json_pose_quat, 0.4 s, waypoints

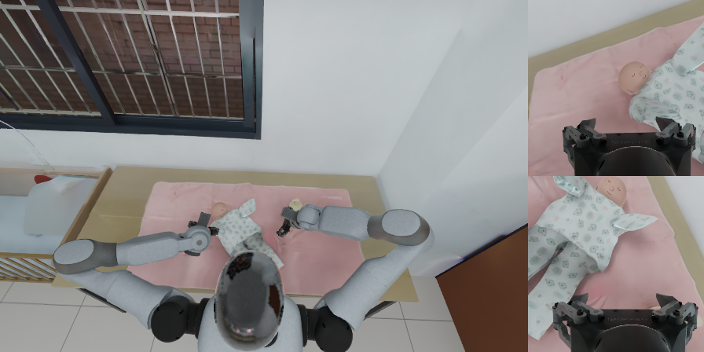R 479 -91 226, 40 34 -85, 90 -29 31, 102. L 428 264 245, 60 14 -78, -11 -96 -26, 92. Camera -128 -20 1312, 64 2 -77, 5 -100 2
{"right": {"position": [0.479, -0.091, 0.226], "rotation": [0.009, -0.757, -0.594, -0.272], "gripper": 0.102}, "left": {"position": [0.428, 0.264, 0.245], "rotation": [0.106, -0.940, 0.091, -0.311], "gripper": 0.092}}

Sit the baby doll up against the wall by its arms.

{"right": {"position": [0.566, 0.026, 0.221], "rotation": [-0.014, -0.632, -0.758, -0.161]}, "left": {"position": [0.434, 0.203, 0.228], "rotation": [0.190, -0.953, 0.071, -0.227], "gripper": 0.091}}
